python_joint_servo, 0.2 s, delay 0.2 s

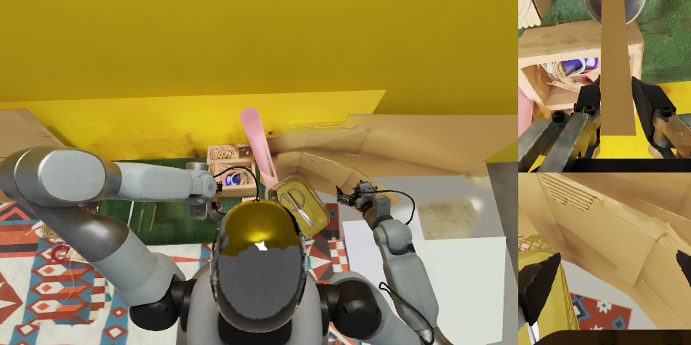R joints -101 43 56 126 47 -35 -6, 416 -335 148, 77 21 -60, 27 -96 1, 92. L joints 88 69 -50 -135 3 0 28, 361 161 208, 34 -1 -94, 5 100 1, 25. Camera -2 6 1232, 38 0 -92, 3 -100 2
right.servo_j([-1.767, 0.745, 0.976, 2.208, 0.820, -0.615, -0.103])
right.gripper.move(0.092)
left.servo_j([1.531, 1.209, -0.872, -2.365, 0.059, 0.001, 0.490])
left.gripper.move(0.025)

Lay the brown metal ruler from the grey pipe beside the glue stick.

left.servo_j([1.310, 1.163, -0.906, -2.327, -0.050, -0.239, 0.549])
left.gripper.move(0.000)
